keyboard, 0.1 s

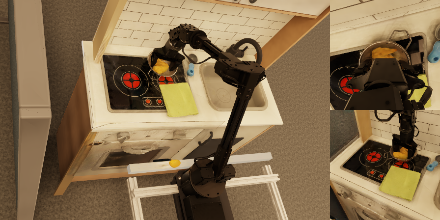R 352 835 677, 0 100 -1, 100 0 0, 55. Camera 864, 34 80 50, 92 -40 0

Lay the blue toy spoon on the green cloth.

> r8 w2 i1
